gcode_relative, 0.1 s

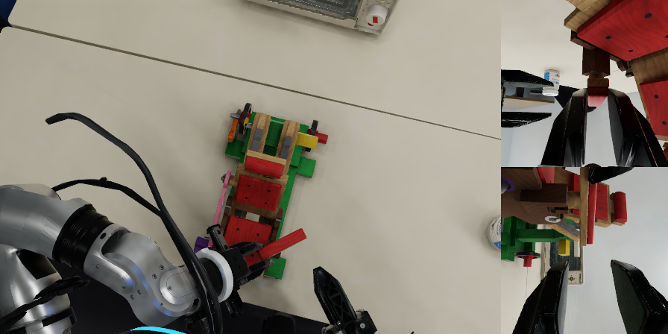R 189 -126 155, 77 63 1, -1 -1 100, 31. L 197 -42 164, 45 -53 -72, 76 65 0, 15. Camera 143 -40 808, 25 6 -97, 23 -97 0

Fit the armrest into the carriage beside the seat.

T1 G91 G1 X0.0 Y0.0 Z0.0 A0.0 B0.0 C0.0 S31.5
T2 G91 G1 X1.8 Y-0.8 Z2.5 A-0.5 B-0.6 C0.0 S0.0
